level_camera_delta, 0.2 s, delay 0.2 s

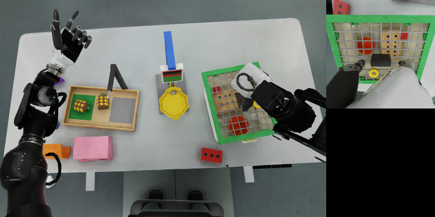R 208 731 259, 13 99 2, -18 0 98, 62, tips 42 84 228, 51 165 223, 11 109 168, -6 123 161, -22 138 155. L -290 634 482, 52 -60 61, 15 77 63, 94, tips -70 60 227, -75 178 213, -16 105 170, 1 120 164, 17 134 159. Camera 869, -5 96 29, 100 5 0

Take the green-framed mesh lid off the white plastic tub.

R501510500500500500504t500500500i499499500
